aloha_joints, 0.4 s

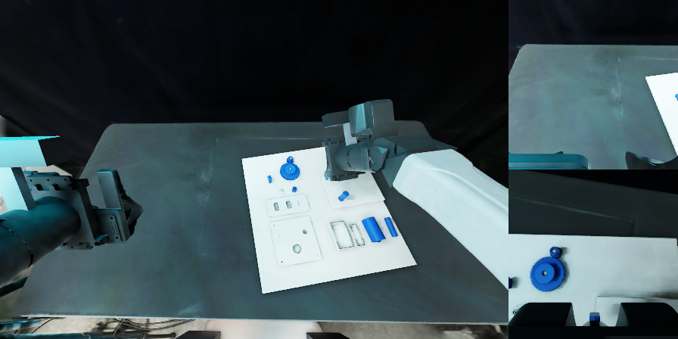R joints 8 120 98 -35 -2 -3, 493 -177 82, 53 12 -84, 20 -98 -1, 9. L joints 1 72 72 -41 -1 0, 338 258 233, 75 2 -67, 2 -100 -1, 74. Camera 232 14 552, 51 3 -86, 1 -100 -2
[0.013, 1.260, 1.252, -0.718, -0.009, 0.002, 1.00, 0.133, 2.098, 1.716, -0.612, -0.043, -0.048, 0.12]

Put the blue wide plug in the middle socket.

[0.013, 1.260, 1.252, -0.718, -0.009, 0.002, 1.00, 0.295, 1.953, 1.562, -0.559, 0.068, 0.112, 0.00]
